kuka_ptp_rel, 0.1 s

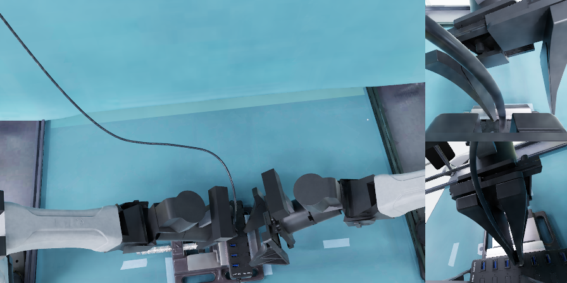R joints -3 88 40 21 -17 14, 8 -56 93, -15 89 -44, 94 -2 -35, 74. L joints 0 104 60 13 7 4, 41 -19 81, -2 -86 -52, -100 2 0, 6. Camera -150 45 963, 42 -5 -91, -12 -99 0

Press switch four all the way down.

R: PTP_REL {A1 0.02, A2 0.15, A3 0.15, A4 0.00, A5 0.02, A6 0.01}
R: GRIP(73.7)
L: PTP_REL {A1 0.11, A2 0.22, A3 -0.15, A4 -0.63, A5 0.08, A6 0.07}
L: GRIP(0.0)
